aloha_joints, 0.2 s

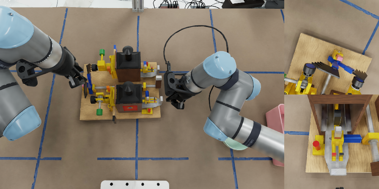R joints 36 -64 92 -58 121 -18, 433 -139 66, -2 34 -94, 100 3 -1, 4. L joints -42 -119 -114 -89 -114 -177, 472 188 222, 16 -15 -97, 92 39 9, 38. Camera 187 -18 796, 35 -1 -94, 0 -100 1
[-0.734, -2.080, -1.991, -1.554, -1.985, -3.085, 0.43, 0.623, -1.114, 1.613, -1.012, 2.116, -0.310, 0.04]

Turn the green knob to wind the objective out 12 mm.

[-0.614, -1.957, -2.081, -1.713, -1.841, -2.603, 0.44, 0.615, -1.124, 1.621, -1.001, 2.099, -0.306, 0.05]
